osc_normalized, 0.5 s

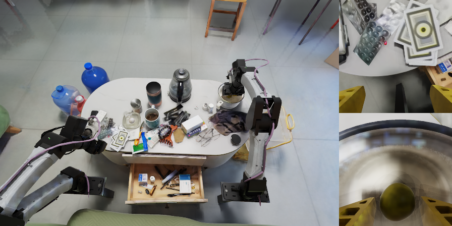R 517 -362 51, 22 0 -98, 4 -100 0, 43. L 178 310 115, 38 -18 -91, -42 -91 0, 66. Camera -106 -44 901, 50 3 -87, 4 -100 -1

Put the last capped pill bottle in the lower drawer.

[-0.001, 0.002, 0.028, 0.000, -0.001, 0.008, 0.07, 0.000, 0.000, 0.000, 0.000, 0.000, 0.000, -0.39]
